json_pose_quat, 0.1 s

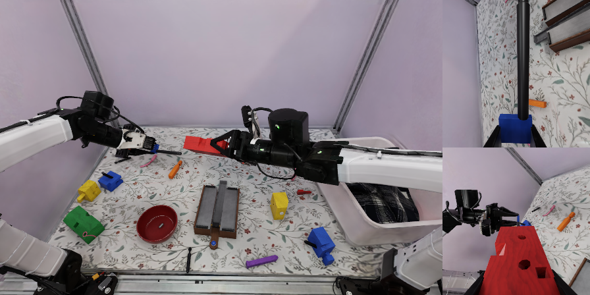R 253 19 298, 46 86 -23, 50 -47 -73, 60. L 337 245 219, 38 -66 -65, -76 18 -62, 29. Camera -172 9 649, 77 2 -64, 2 -100 -1
{"right": {"position": [0.253, 0.019, 0.298], "rotation": [0.509, -0.780, -0.089, -0.351], "gripper": 0.060}, "left": {"position": [0.337, 0.245, 0.219], "rotation": [0.020, 0.486, -0.766, 0.419], "gripper": 0.029}}

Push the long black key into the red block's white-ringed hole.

{"right": {"position": [0.248, 0.024, 0.287], "rotation": [0.503, -0.791, -0.093, -0.335], "gripper": 0.020}, "left": {"position": [0.346, 0.239, 0.220], "rotation": [0.009, 0.482, -0.763, 0.431], "gripper": 0.000}}
